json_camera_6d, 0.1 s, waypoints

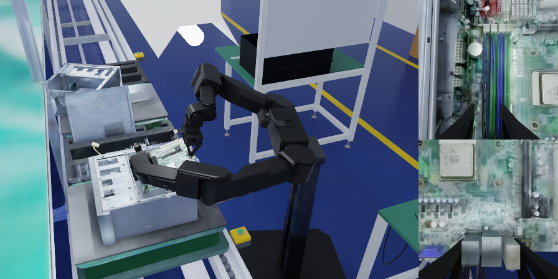R -81 41 1623, -15 84 53, -29 -55 79, 53. L -234 141 1553, 5 39 92, 92 -37 11, 29. Base. Camera 1177, 0 -83 -56
{"right": {"position": [-0.081, 0.041, 1.623], "rotation": [-0.945, 0.032, -0.324, -0.288, -0.547, 0.786], "gripper": 0.053}, "left": {"position": [-0.234, 0.141, 1.553], "rotation": [-0.378, -0.845, 0.379, 0.924, -0.366, 0.106], "gripper": 0.029}, "base": [0.000, 0.000, 0.000]}

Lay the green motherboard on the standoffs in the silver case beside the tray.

{"right": {"position": [-0.080, 0.040, 1.623], "rotation": [-0.948, 0.040, -0.316, -0.286, -0.545, 0.788], "gripper": 0.011}, "left": {"position": [-0.232, 0.142, 1.554], "rotation": [-0.370, -0.838, 0.401, 0.927, -0.361, 0.101], "gripper": 0.030}, "base": [0.000, 0.000, 0.000]}
